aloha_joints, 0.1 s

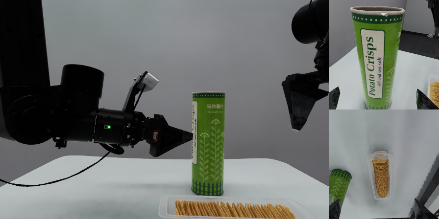R joints 10 79 53 -59 -17 103, 228 -213 153, 1 31 -95, -100 5 1, 82. L joints -31 123 40 75 35 5, 333 -30 126, 37 -92 -13, -93 -38 3, 87. Camera -23 -16 187, 100 2 -4, 2 -100 1
[-0.546, 2.146, 0.703, 1.317, 0.603, 0.085, 0.99, 0.170, 1.385, 0.928, -1.022, -0.302, 1.790, 0.93]

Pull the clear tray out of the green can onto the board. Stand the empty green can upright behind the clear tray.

[-0.511, 1.967, 0.645, 1.094, 0.623, 0.158, 1.00, 0.170, 1.385, 0.928, -1.022, -0.302, 1.790, 0.95]
